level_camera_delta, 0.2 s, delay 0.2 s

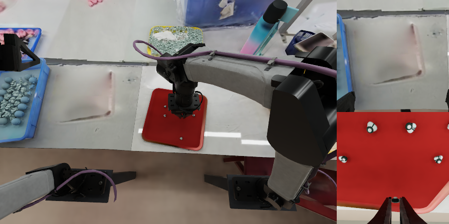R 44 515 183, 0 97 -24, 100 0 1, 8. L -358 262 232, -1 88 47, 100 2 -3, 90. Camera 577, -1 93 36, 100 1 0

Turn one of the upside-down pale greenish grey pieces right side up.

R503484511545494502495 L500500500
